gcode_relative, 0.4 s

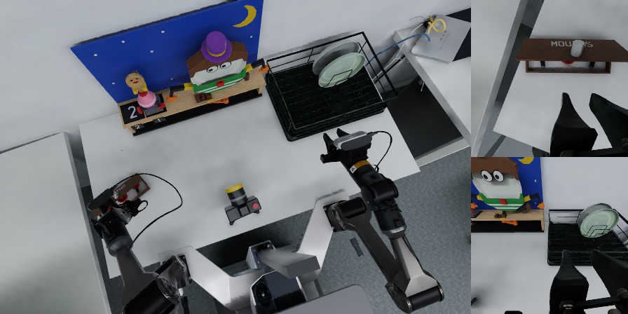R 219 -292 268, 88 0 -47, 1 -100 1, 35. L 229 391 96, 27 11 -96, 38 -93 0, 36. Camera 23 72 1080, 26 -8 -96, -32 -95 0

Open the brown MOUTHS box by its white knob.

T1 G91 G1 X0.0 Y0.0 Z0.0 A0.0 B0.0 C0.0 S35.5
T2 G91 G1 X27.4 Y11.7 Z-25.8 A1.3 B-3.0 C0.1 S35.9
